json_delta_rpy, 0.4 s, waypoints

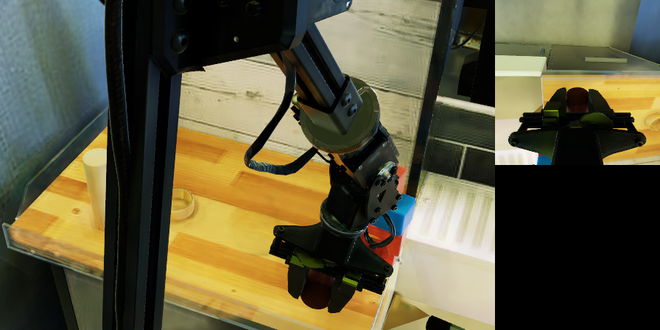R 248 -19 63, 4 17 -99, -11 98 16, 27. Camera -144 -138 534, 70 33 -64, 43 -90 0

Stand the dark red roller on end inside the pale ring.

{"arm": {"position": {"x": 5.1, "y": 80.8, "z": 40.5}, "rotation": {"roll": 8.0, "pitch": 24.1, "yaw": -6.6}, "grip": 0.00}}
